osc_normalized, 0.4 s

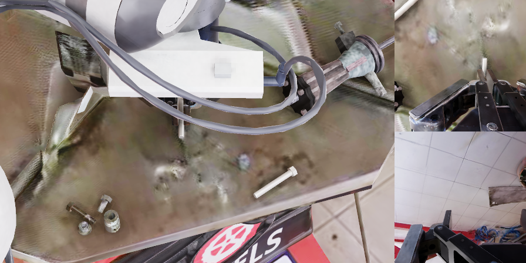R 351 -437 -99, 49 1 -87, 0 100 1, 88. L 517 384 15, 1 0 -100, -53 85 -1, 8. Camera 13 55 810, 50 31 -81, 53 -85 1

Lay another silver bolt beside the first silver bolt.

[0.000, 0.000, 0.000, 0.000, 0.000, 0.000, -0.99, -0.015, -0.001, 0.094, -0.002, -0.004, -0.082, 0.99]
